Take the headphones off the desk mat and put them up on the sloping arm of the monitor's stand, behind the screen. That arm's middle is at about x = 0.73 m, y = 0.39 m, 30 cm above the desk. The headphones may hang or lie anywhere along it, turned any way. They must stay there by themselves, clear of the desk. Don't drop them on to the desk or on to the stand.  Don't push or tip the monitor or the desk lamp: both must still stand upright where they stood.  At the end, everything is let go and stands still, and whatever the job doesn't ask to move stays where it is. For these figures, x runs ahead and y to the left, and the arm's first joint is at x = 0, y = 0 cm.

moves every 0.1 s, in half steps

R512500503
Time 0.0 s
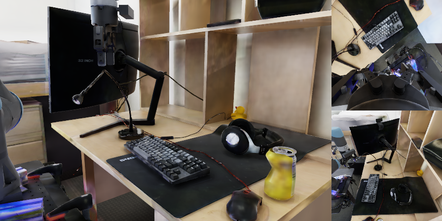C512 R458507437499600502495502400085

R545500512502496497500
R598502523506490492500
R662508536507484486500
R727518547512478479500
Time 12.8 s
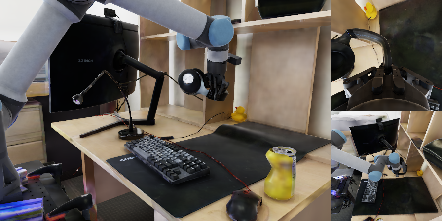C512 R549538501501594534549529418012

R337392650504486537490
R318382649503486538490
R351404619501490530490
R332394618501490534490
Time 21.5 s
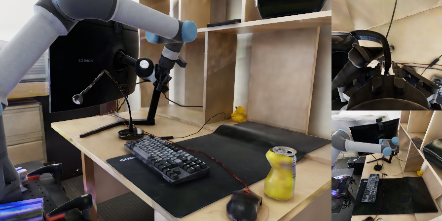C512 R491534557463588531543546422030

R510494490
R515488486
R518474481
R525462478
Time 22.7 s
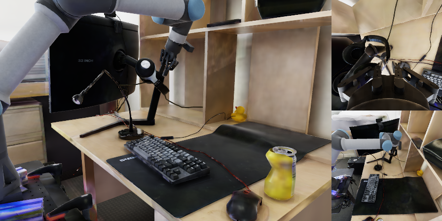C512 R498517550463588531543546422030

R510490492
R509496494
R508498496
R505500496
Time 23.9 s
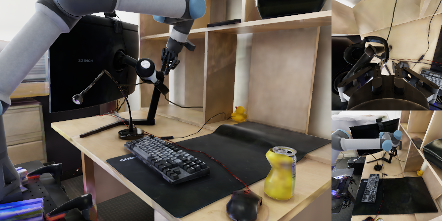C512 R500516549464588531543546422030

hold
hold
hold
hold
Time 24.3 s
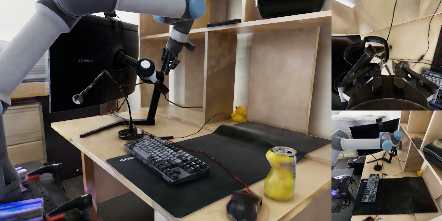C512 R500516549464588531543546422030

hold
hold
hold
hold
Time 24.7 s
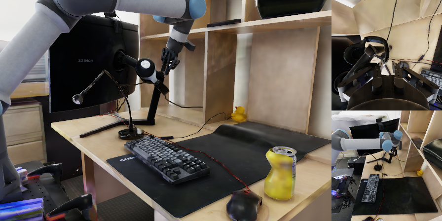C512 R500516549464588531543546422030

done
